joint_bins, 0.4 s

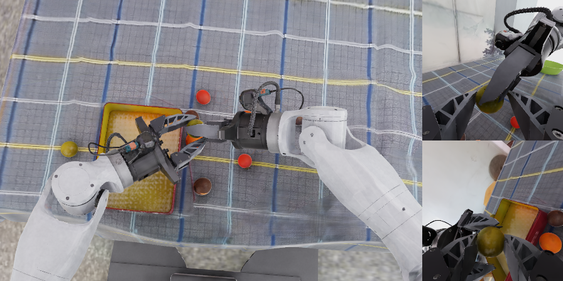R joints -59 -50 34 -90 95 42 15, 386 41 167, 8 92 -39, 37 -39 -85, 32. L joints 107 -68 -82 -107 -13 8 -40, 387 39 169, 58 -78 -22, -79 -61 8, 42. Camera 148 -12 1035, 25 2 -97, 10 -100 0

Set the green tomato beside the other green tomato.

128 128 128 128 128 128 128 88 128 127 128 129 128 128 128 102
